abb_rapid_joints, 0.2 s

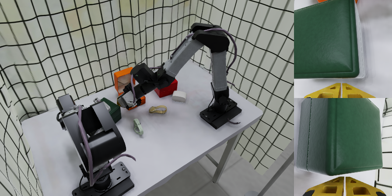R joints 54 105 48 21 -5 -66, 265 76 75, 41 71 -58, 66 20 72, 0. L joints -2 62 22 -20 36 69, 225 205 72, 39 -60 -70, -92 -25 -29, 0. Camera -374 388 750, 59 -43 -68, -59 -81 0
T_ROB_R: MoveAbsJ [53.8,105.1,48.0,21.4,-4.6,-65.7], vmax, fine, tool0;
T_ROB_R: g_MoveTo 0.0;
T_ROB_L: MoveAbsJ [-2.5,61.8,22.0,-19.8,36.0,69.1], vmax, fine, tool0;
T_ROB_L: g_MoveTo 0.0;

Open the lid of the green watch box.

T_ROB_R: MoveAbsJ [54.9,105.8,47.4,21.4,-3.3,-64.8], vmax, fine, tool0;
T_ROB_L: MoveAbsJ [-4.7,62.8,21.8,-18.3,33.4,65.2], vmax, fine, tool0;
